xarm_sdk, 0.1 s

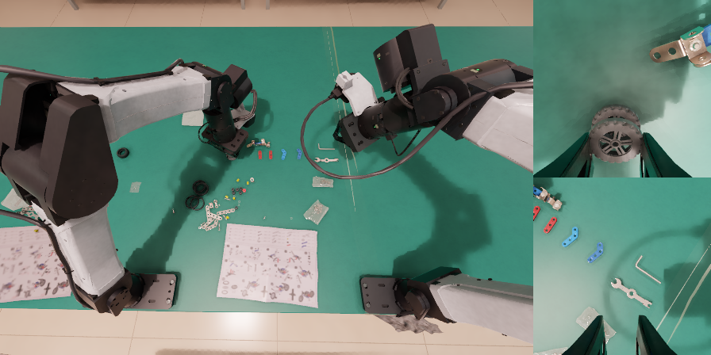R 331 -161 159, 39 28 -88, 58 -82 0, 22. L 358 111 29, 1 0 -100, -48 -88 0, 33. Camera 52 -3 556, 39 2 -92, 2 -100 -1
right.set_servo_cartesian([330.7, -161.3, 159.5, -179.7, -28.5, 35.0])
right.set_gripper_position(188)
left.set_servo_cartesian([358.2, 110.8, 29.0, -179.8, -0.8, -28.9])
left.set_gripper_position(285)

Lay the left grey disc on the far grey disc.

right.set_servo_cartesian([330.7, -161.2, 159.4, -179.7, -28.4, 35.0])
right.set_gripper_position(195)
left.set_servo_cartesian([358.2, 110.9, 20.9, -179.8, 0.2, -28.9])
left.set_gripper_position(250)
